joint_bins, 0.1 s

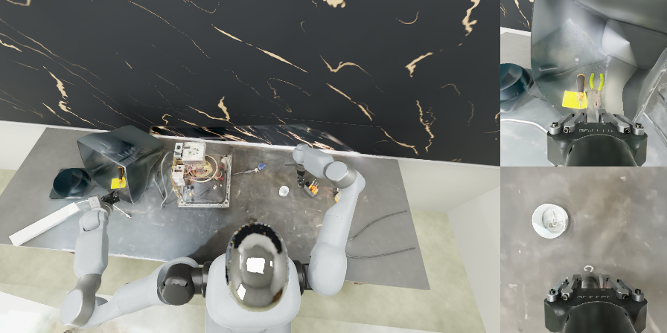R joints 31 68 -116 60 49 -27 -52, 571 -320 43, -3 -16 -99, 99 -17 0, 30. L joints 109 -25 -64 -81 -68 26 7, 480 703 144, 77 18 -61, 22 -97 0, 17. Camera -88 29 1347, 51 -3 -86, -3 -100 2

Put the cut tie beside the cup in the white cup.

125 128 128 126 128 129 129 77 128 128 128 128 128 128 128 46
